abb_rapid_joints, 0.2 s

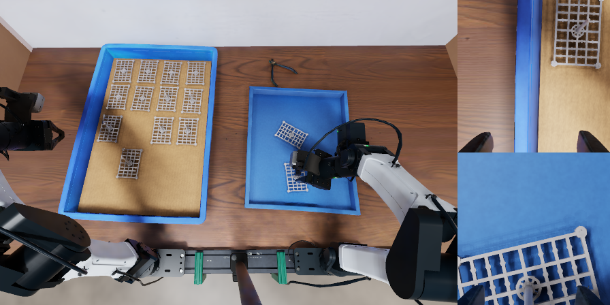R joints -4 88 43 -41 -30 -81, 249 -187 60, 11 50 -86, 98 -21 1, 43. L joints 45 99 92 -67 19 42, 308 474 225, 43 -2 -90, -2 -100 2, 43. Camera 55 28 794, 34 0 -94, 0 -100 0
T_ROB_R: MoveAbsJ [-4.0,88.1,43.0,-40.7,-30.2,-81.3], vmax, fine, tool0;
T_ROB_R: g_MoveTo 43.2;
T_ROB_L: MoveAbsJ [45.3,98.7,92.3,-66.7,18.6,41.9], vmax, fine, tool0;
T_ROB_L: g_MoveTo 43.3;

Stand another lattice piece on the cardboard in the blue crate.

T_ROB_R: MoveAbsJ [-3.6,89.5,43.0,-39.9,-30.1,-80.0], vmax, fine, tool0;
T_ROB_R: g_MoveTo 44.2;
T_ROB_L: g_MoveTo 44.4;
